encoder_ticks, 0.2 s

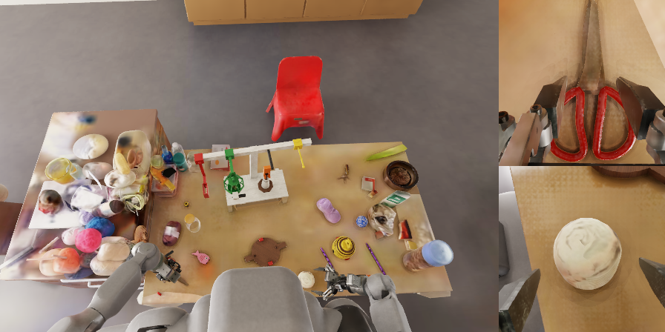R joints -103 55 45 95 -5 18 -64, 172 -266 55, 18 68 -71, 97 -26 0, 88. L joints 67 -25 3 -101 33 -17 61, 222 352 34, -11 -14 -98, -79 62 0, 44. Camera 32 10 1451, 46 -1 -89, -4 -100 -1
878,2675,2562,3126,1992,2248,1315,88,2810,1767,2081,894,2428,1853,2743,44

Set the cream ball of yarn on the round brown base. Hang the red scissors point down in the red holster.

889,2684,2549,3122,1985,2243,1322,88,2805,1749,2091,914,2447,1845,2736,44
